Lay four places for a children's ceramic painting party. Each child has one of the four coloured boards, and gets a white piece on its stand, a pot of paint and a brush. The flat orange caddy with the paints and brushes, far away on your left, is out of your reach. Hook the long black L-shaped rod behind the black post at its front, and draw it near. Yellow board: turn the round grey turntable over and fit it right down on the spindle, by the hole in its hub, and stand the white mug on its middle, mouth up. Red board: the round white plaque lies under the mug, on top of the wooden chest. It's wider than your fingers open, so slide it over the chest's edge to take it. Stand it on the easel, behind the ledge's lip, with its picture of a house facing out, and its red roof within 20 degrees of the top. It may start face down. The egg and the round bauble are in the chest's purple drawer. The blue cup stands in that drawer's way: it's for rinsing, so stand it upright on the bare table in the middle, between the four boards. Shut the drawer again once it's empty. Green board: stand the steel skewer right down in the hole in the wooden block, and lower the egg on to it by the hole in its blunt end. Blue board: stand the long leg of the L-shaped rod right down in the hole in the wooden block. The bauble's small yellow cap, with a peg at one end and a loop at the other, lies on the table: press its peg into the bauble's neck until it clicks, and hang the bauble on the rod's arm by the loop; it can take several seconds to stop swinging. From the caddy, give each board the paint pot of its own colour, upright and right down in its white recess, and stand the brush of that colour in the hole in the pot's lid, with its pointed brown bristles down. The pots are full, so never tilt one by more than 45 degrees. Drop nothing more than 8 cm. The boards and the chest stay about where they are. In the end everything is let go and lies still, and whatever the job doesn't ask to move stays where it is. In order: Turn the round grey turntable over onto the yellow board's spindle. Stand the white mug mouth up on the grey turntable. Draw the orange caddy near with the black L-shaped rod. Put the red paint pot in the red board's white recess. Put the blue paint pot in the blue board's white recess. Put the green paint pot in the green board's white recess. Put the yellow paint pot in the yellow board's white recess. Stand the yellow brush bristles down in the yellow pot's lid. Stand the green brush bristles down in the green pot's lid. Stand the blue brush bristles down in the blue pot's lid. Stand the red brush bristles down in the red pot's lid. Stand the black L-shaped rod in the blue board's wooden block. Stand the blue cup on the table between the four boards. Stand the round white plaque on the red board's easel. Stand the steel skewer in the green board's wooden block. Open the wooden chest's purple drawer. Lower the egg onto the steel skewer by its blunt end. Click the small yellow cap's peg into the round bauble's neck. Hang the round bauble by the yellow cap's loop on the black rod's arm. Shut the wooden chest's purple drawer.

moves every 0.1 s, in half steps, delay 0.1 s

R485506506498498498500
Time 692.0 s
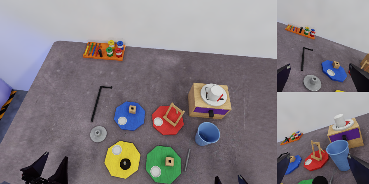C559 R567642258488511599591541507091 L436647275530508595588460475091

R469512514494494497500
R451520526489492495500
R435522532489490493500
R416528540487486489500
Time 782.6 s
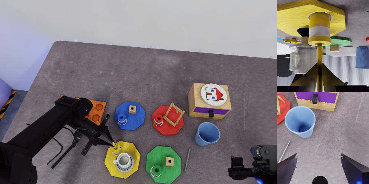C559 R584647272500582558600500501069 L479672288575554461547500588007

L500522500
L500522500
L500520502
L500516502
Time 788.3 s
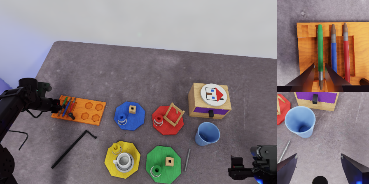C559 R584647272500582558600500501069 L409690337524593529596482476017

L504512502
L502506498500496502484
L502504498498496502484
L500504498498498502493
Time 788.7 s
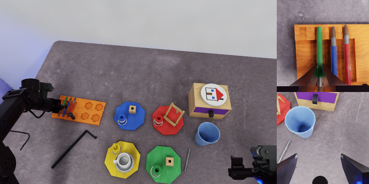C559 R584647272500582558600500501069 L410692338524592530596482477008

L500502496498500502493
L500502496498500500493
R480500504500496504500 L502478496
R459500511501490510500 L503452494
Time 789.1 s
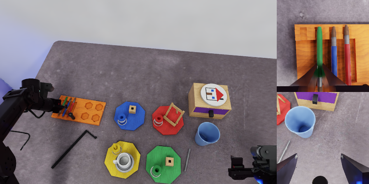C559 R583647272499582558600500501069 L410692338524593529596483477008

R428500518502482522500 L530430482507506507493
R404498525503478530500 L555420472515512512493
R383496531504472536500 L582422460522518516493
R375494532503470540500 L588426458526518517493
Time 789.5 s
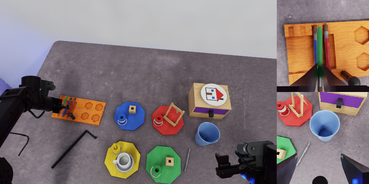C559 R569647275481580557598513515069 L417680333520593532595489471008

R371492533499470540460 L588424458530516517493
R371490533497470541460 L588422460532516514493
R371490533494468539470 L586422458533514510493
R373490533492468539489 L588422458533514506493
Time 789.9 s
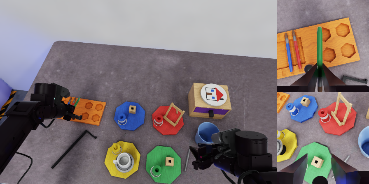C559 R545647281451573548587536533033 L435667323515588545591506459008

R381490530490468535500 L592426455535512504493
R390490527487470532500 L594430455536512502493
R419490517491478523500 L599448452538512498493
R447494510494486517500 L603464450540512495493
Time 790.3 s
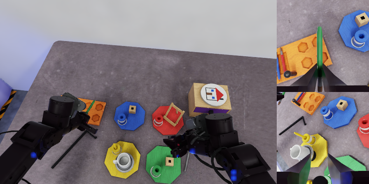C559 R523647287429563531569555546027 L454655312518578561585518451008

R467494508497492510500 L607486450539512490493
R475496507497494508500 L607494452538510484493
R484496504499496506500 L607502454538510478493
R492496503 L609502453537510474493
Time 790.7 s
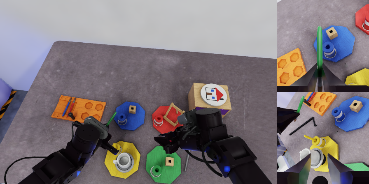C559 R517646288424560526564561547027 L472656302526565572581526447008

R496498502 L609502453535508468493
L609502451532508464493
L592498459526506465493
L575490469520506467493
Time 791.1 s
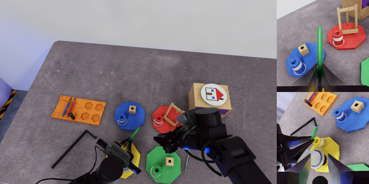C559 R517646288423559525563561548027 L496662290543543579579525444008

L548484482513502474493
L529486489508500481493
L512488499505498487493
L504490502503500494493
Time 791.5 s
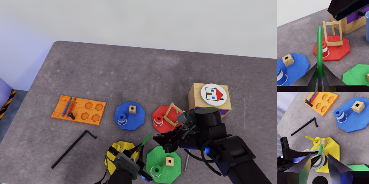C559 R516646288423558525562562548027 L505662286549532581580519443007

L500488502
L498490502
L498490502
L500490502
L500492500
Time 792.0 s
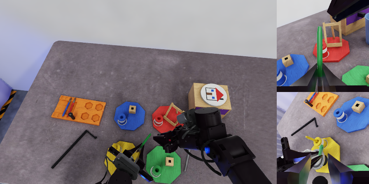C559 R516646288423558525562562548027 L505662286550531581580519444007

L500496500
hold
hold
hold
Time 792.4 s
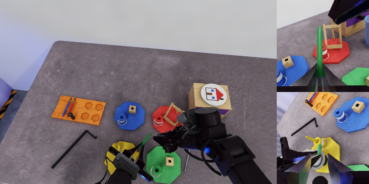C559 R516646288423558525562562548027 L505661286550530581581518444007

hold
R488512501
R476522505500500502500
R471530507
R473528509
R477524511
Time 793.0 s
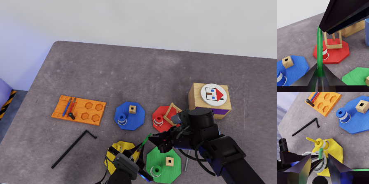C559 R512649289421557524561563548027 L505661286550530581581518444007

R481522510
R491516507
R498508502
R502506500500502498474
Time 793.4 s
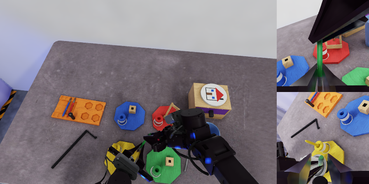C559 R508652290421557524561563549027 L505661286550530581581518444007

R502506500500502498474
R502506500500502498488
R500504498500500500493
R500502498500500500493
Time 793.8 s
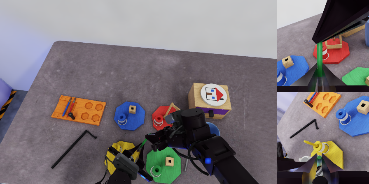C559 R509652291422557525561563548008 L505661286550530581581518444007

R500502498500500500493
hold
hold
hold
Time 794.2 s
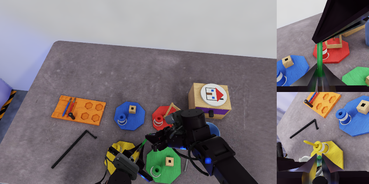C559 R509652291422557525561563548008 L505661286550530581581518443007

hold
L500498500500498498516
L500498500500498498516
L500498500500498500511
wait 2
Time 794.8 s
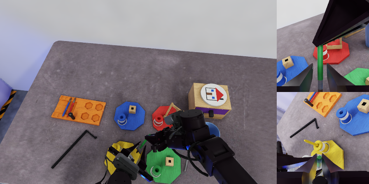C559 R508653290422557525561563548008 L505660286550530581581517444022

hold
hold
R508498481511500487493 L483494478
R516498462521502473493 L469484457
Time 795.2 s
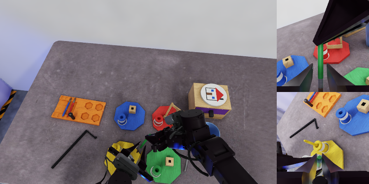C559 R509653290423558525562562548008 L504660285550530581581518444022

R527500437537502456493 L437482477497496510500
R538508423548504442493 L407488511493490523500
R539510421550506440493 L388498539486488532500
R540512429550506444493 L385506551480490535500
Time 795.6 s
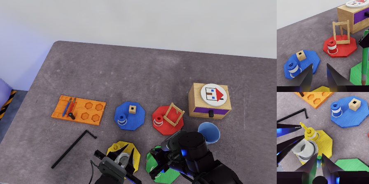C559 R513652276440569541575529560008 L491656284544535583582521447022

R531530458534506464493 L386504557478490533500
R519544486520506480493 L388500555475492529500
R508528503509506493493 L388500555472494523500
R501502506506504499493 L387498553470494518500
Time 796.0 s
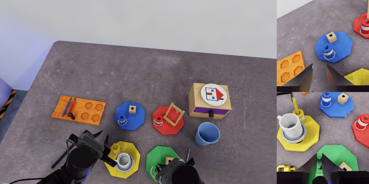C559 R518658267456572554579501562008 L471655294529551581583529452022

R499492506 L389502553469494512500
R498496504 L393506554466494506500
R498496504 L398522556464494498500
R500496504 L402536555461492494500
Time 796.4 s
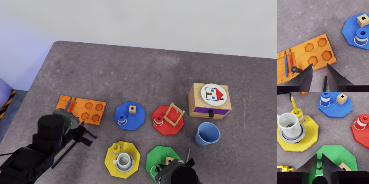C559 R518659267457571556579499561008 L448654307517568571585526455022

L411560552458488489500
L419572551458484485500
L423580551460482480494
L425582551459480476494
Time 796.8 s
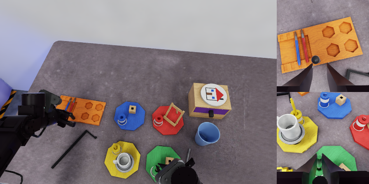C559 R518659268458571557580499561008 L426666320515585551592507462021

L438574543465480476500
L450566536469482477500
L468542524478488482500
L479528512485492488500
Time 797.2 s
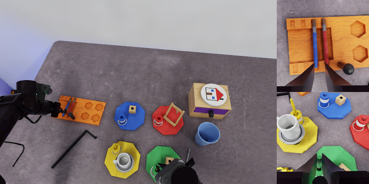C559 R518658268458570557580499561008 L414679330519592534596489475016

L496512502491496491500
L502506500497500494500
L506502497
L504502498
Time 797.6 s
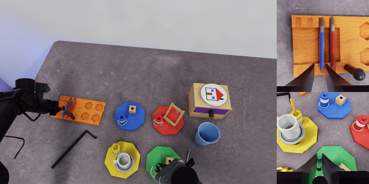C559 R518658268458570557580499561008 L412682331521593530597485479016

L504502498
L504502498
L502502498
hold
hold
